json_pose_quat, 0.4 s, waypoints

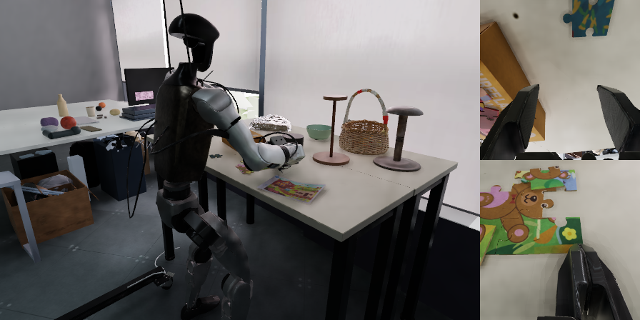R 306 -52 11, 19 82 -54, 98 -20 4, 0. L 241 225 85, 10 23 -97, -93 36 -2, 54. Camera -397 -835 400, 54 77 -33, 82 -58 0
{"right": {"position": [0.306, -0.052, 0.011], "rotation": [0.290, -0.671, -0.563, -0.385], "gripper": 0.000}, "left": {"position": [0.241, 0.225, 0.085], "rotation": [0.107, -0.563, 0.817, 0.064], "gripper": 0.054}}

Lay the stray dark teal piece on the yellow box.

{"right": {"rotation": [0.290, -0.671, -0.564, -0.384]}, "left": {"position": [0.205, 0.215, 0.045], "rotation": [0.108, -0.588, 0.799, 0.063]}}
